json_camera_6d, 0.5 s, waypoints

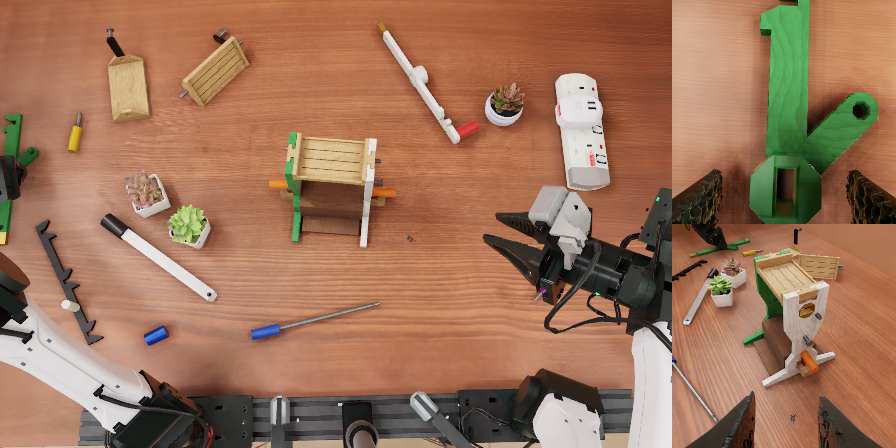R 194 8 669, -77 -34 54, 52 -82 24, 29. L -552 -83 932, -2 -23 97, 100 -6 1, 56. Camera 880, -1 -30 -95
{"right": {"position": [0.194, 0.008, 0.669], "rotation": [-0.358, -0.464, -0.810, 0.523, -0.818, 0.238], "gripper": 0.029}, "left": {"position": [-0.552, -0.083, 0.932], "rotation": [-0.052, -0.972, -0.228, 0.998, -0.055, 0.011], "gripper": 0.056}}

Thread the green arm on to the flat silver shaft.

{"right": {"position": [0.194, 0.008, 0.669], "rotation": [-0.359, -0.463, -0.810, 0.523, -0.819, 0.236], "gripper": 0.029}, "left": {"position": [-0.552, -0.083, 0.932], "rotation": [-0.052, -0.972, -0.227, 0.998, -0.056, 0.010], "gripper": 0.000}}
